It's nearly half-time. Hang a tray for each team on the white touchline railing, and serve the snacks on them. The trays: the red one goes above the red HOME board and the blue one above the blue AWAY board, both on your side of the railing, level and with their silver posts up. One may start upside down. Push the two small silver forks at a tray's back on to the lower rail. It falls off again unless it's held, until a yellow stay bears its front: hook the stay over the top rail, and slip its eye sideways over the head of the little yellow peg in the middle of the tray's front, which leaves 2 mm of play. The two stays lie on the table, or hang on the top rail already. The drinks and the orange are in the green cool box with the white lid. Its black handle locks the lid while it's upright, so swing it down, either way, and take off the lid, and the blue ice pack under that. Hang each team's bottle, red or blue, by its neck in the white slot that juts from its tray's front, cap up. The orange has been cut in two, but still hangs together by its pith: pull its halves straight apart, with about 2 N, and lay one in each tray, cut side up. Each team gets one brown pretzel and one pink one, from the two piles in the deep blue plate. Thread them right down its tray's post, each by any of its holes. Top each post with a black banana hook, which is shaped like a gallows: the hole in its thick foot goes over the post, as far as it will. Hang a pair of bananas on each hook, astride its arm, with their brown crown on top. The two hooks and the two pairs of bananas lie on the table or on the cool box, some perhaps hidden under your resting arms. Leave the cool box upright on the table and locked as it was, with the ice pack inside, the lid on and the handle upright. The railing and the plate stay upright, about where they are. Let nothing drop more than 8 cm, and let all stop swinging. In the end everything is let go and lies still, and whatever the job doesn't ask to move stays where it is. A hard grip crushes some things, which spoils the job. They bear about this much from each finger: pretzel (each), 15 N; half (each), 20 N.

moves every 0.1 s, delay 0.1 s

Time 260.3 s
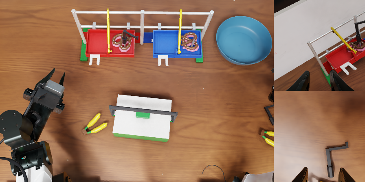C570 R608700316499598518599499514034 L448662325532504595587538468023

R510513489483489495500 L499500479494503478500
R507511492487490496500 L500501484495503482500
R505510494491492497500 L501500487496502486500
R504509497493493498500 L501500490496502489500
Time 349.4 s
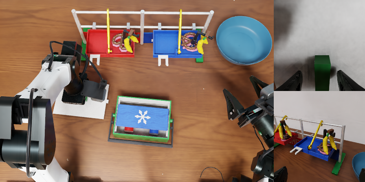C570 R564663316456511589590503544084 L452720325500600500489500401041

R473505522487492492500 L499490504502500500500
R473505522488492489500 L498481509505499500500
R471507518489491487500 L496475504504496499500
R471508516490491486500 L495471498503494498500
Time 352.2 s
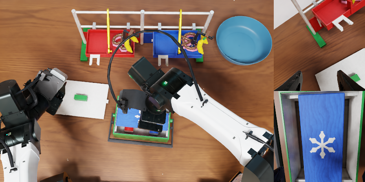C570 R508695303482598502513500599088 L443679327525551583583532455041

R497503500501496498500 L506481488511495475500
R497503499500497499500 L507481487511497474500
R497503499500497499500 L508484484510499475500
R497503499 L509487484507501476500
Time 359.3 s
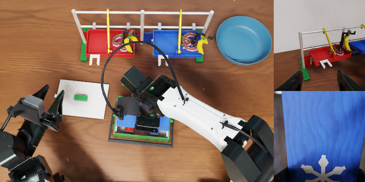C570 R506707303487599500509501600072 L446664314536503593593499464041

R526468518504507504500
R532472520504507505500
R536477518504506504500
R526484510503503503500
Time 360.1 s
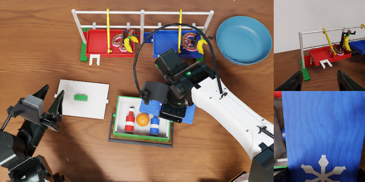C570 R526698309487599503525500597072 L446664314536503593593499464041

R526494497500503504500
R531497493500505505500
R540498492499507506500
R526495494500504505500
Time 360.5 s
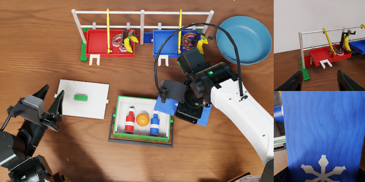C570 R538699308486599503534502594072 L446664314536503593593499464041

R523498492500504506500
R526503487500506507500
R534506484500509507500
R530513488501505505500
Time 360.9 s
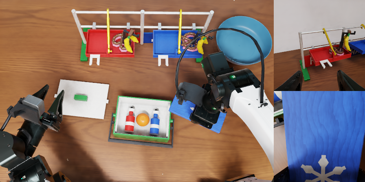C570 R549700304484599501543506590072 L446664314536503593593499464041

R525521493503501504500
R520524494503499502500
R517525497503496500500
R514522502505494498500
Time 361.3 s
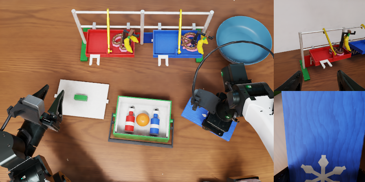C570 R558708301483598503548506587072 L446664314536503593593499464041

R513521504505493497500
R511517501502494496500
R509517500501496497500
R507515501501497498500
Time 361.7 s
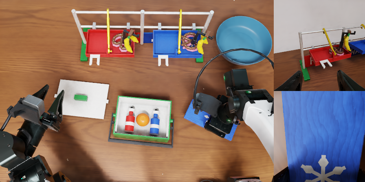C570 R561715302485599507544500590072 L446664314536503593593499464041

R506515500
R504510499
R503509499
R503509500
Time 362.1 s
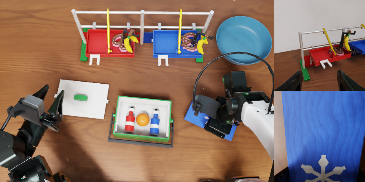C570 R562718302486599507543500590072 L446664314536503593593499464041

R503510500
R503511499
R503510499
R502507499
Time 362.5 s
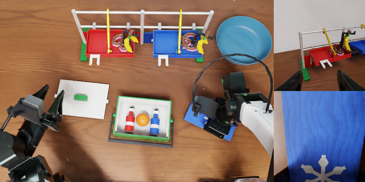C570 R562721303486599507543499590072 L446664314536503593593499464041

R502504499
R502503500
R502502500
R502502500
R502502500
R502502500
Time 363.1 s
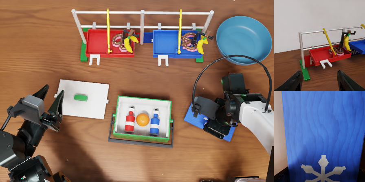C570 R562722302486599507543500590072 L446664314536503593593499464041

hold
hold
hold
hold
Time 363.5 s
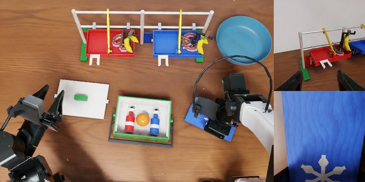C570 R563723302486599507542499591072 L446664314536503593593499464041

R500500500500500500517
R500500500500500500517
R500500500500500500510
hold
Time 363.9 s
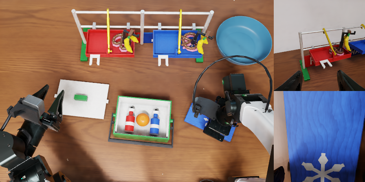C570 R563723302486599507542499591088 L446664314536503593593499464041

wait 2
R502486499
R503472497
R503472503
R501477515508500500500
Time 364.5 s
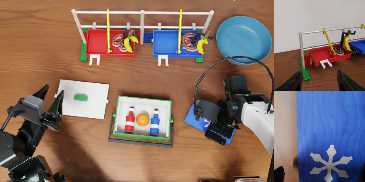C570 R563720299487599502543504590088 L446664314536503593593499464041

R500486513506499500500
R500489509504499500500
R500489509504500500500
R499489509504500500500
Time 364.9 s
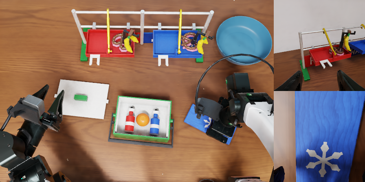C570 R564718300487599504542502591088 L446664314536503593593499464041

R500491508504500500500
R500494505
R500497502
hold
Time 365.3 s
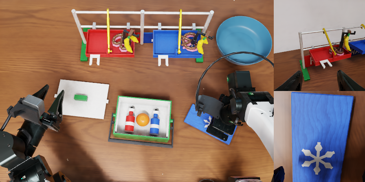C570 R564716302487599508542499591088 L446664314536503593593499464041

hold
hold
R487482507502496499495
R474465514504492499495
R459456517503489497490
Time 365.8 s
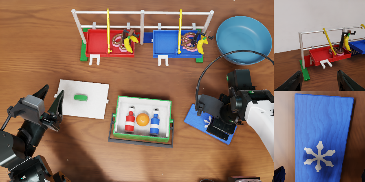C570 R562713302487599507540499592085 L446664314536503593593499464041

R451458512498489495490
R452473507494492493490
R457488508493496491490
R463497506493498490490
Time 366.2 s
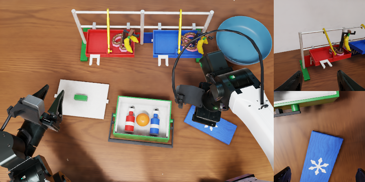C570 R546697307489599504524498597071 L446664314536503593593499464041

R462500506495499490490
R461501506497499491494
R460503505497498491500
R460505502497499490500
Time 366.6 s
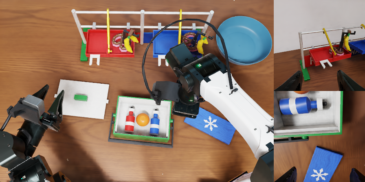C570 R532694309497600499517502599059 L446664314536503593593499464041

R459508499498499489500
R460510497499500489500
R461512495500500490500
R465512494501500490500
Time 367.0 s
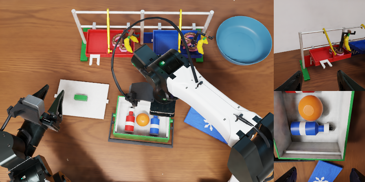C570 R518694308505600497512503599059 L446664314536503593593499464041

R470513493501500491500
R475513494501501492500
R482516495501501493500
R487518495501501494500
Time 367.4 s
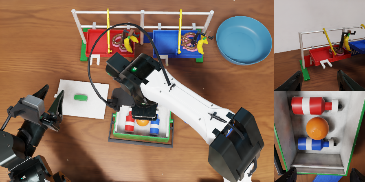C570 R507695306512599498509501600059 L446664314536503593593499464041

R491519495500501494500
R492518497500501495500
R492517497501500496500
R492516497501500496500
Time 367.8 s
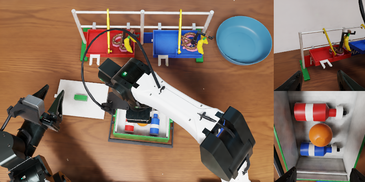C570 R505698305515599498509501600059 L446664314536503593593499464041

R492517496501500496500
R492518497500500496500
R494516498500500496500
R495514499500500496500
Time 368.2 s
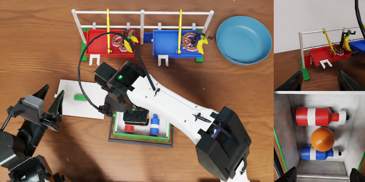C570 R503700304516599498508500600059 L446664314536503593593499464041

R496512499501501497500
R497511499
R497511498
R498511498
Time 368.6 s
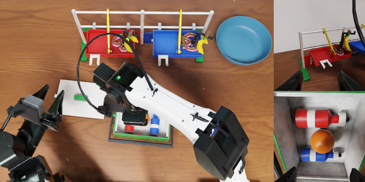C570 R503700304516599499509500600059 L446664314536503593593499464041

R499510498
R501507499
R501504499
R501503499
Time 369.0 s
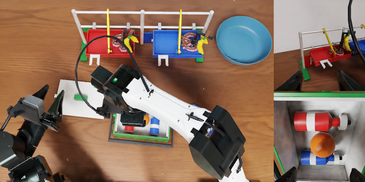C570 R502702304518598499509499600059 L446664314536503593593499464041

R501502499
R502502499
R501502499
R501502499
R501501499
R501501499
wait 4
R503511501
R504520502
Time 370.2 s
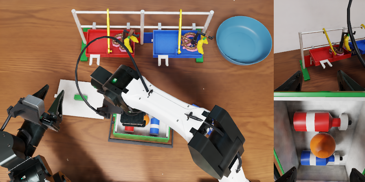C570 R502703304518598499509499600059 L446664314536503593593499464041

R506520502
R506517502
R505514502
R505512502
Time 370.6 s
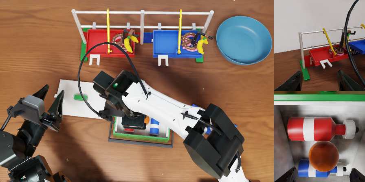C570 R503710303518598499509499600059 L446664314536503593593499464041

R505510503
R504509503
R504508503
R505508503
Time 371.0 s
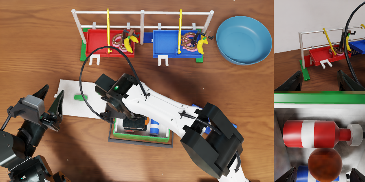C570 R503714303518598499509499600059 L446664314536503593593499464041

R505508504
R505507504
R504505504
R504502504
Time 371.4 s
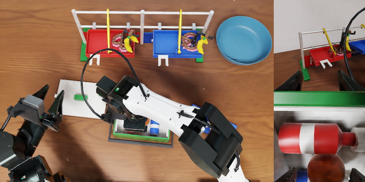C570 R504716302519598499509499600059 L446664314536503593593499464041

R503501505
R503500505
R503500505
R503500505
R502500504
R501500502
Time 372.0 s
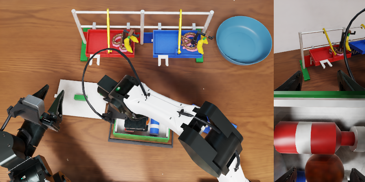C570 R504716303519598499509499600059 L446664314536503593593499464041

hold
hold
R500500501500500500495
R500500501500501500495
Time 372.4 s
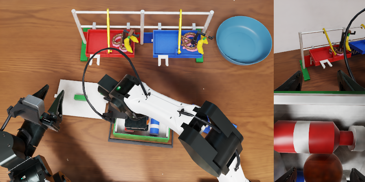C570 R505717303519598499508499600058 L446664314536503593593499464041

R500500501500501500495
R500499500500500500495
R499499500500500500495
R499499500500500500495
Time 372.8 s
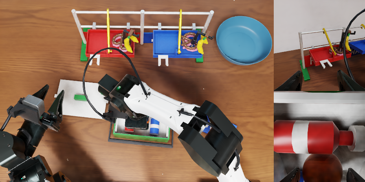C570 R505717303519598499509500600050 L446664314536503593593499464041

R499499501500500501495
R499499501500500501495
R499499500500500500495
hold
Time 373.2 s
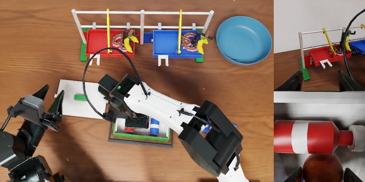C570 R505717304519598499509500600046 L446664314536503593593499464041

R499499501
R498499501
R498499501500500501508
R498499501
R498499501
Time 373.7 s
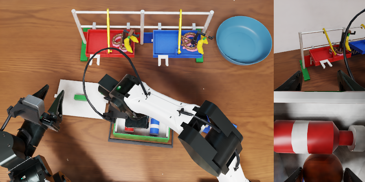C570 R505717304519598499509500600045 L446664314536503593593499464041

R499499500
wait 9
R495485503502500502500 L500500500500500500515
R490470506504500504500 L500500500500500500515
R489467506504500504500 L500500500500500500507
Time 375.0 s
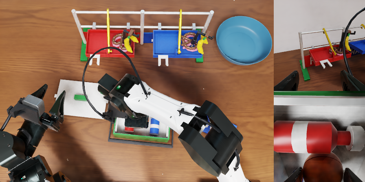C570 R504715304518598499509499600045 L446664314536503593593499464052

R497464505503504504500
R506460504501508504500
R509462505500514507500
R507465507501518510500
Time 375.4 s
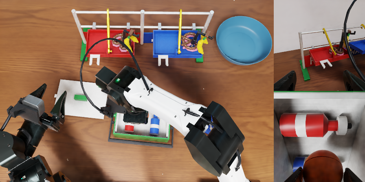C570 R504707306518598498512499599045 L446664314536503593593499464055

R503471505500521511500
R501476503499522512500
R499478504499523513500
R499477505499524514500
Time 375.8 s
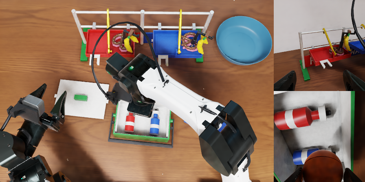C570 R507701309509599495530501595045 L446664314536503593593499464055

R498478505499524514500
R498479505498524514500
R498479505498524514500
R498479506497524514500
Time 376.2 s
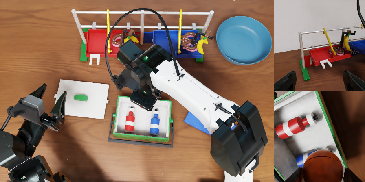C570 R507697313496600495551506586045 L446664314536503593593499464055

R498479506497524514500
R497478507496524514500
R496477509496523515500 L513498499501504502500
R495475511496523515500 L526496498502509503500
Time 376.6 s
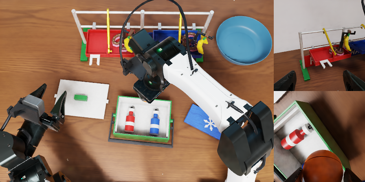C570 R507693318484599495568515571045 L446664314537503593593499463055

R494471514496523516500 L531494501506506509500
R493467517497523517500 L528492505509500515500
R492465520497522517500 L523495508509493518500
R492465520497522517500 L517497511509489520500
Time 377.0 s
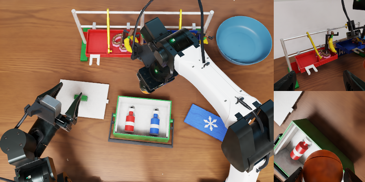C570 R507688326469595497581528551045 L461663314548503588587510452055

R493465521496521518500 L514496516509486522500
R494467521494521517500 L514495521509484524500
R494469520494520517500 L515492528508483524500
R494473519493518516500 L514485533510482523500
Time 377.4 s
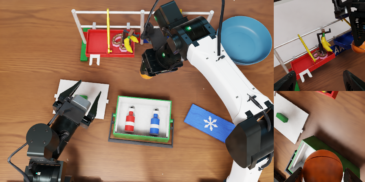C570 R507679334457590504585539535045 L471665316546507589584529455055

R494482513492514513500 L508481530511482519500
R495483514492513512500 L510484527510483516500
R496483515492513513500 L516485526511484514500
R497483515492513512500 L520485525510486512500
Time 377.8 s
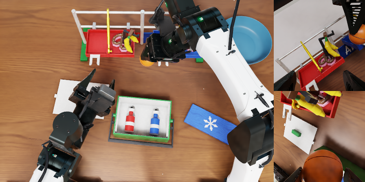C570 R507673340447585508584551520045 L480664325536506593581548466055

R498481515491514514500 L523489522509485511500
R497479515490514515500 L526490519510484510500
R496482512491512514500 L521487514510485508500
R494488506492508511500 L517494510507485507500
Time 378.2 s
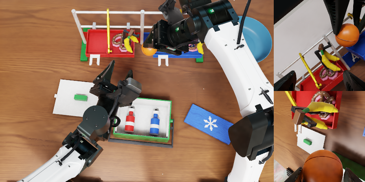C570 R509666347438578512579562503045 L493665331526501596576561479055

R493494500494504507500 L516496506507487505500
R493496498495502505500 L518497505506489504500
R494497499497501504500 L514499504504490504500
R494498499497501503500 L510497505503492502500
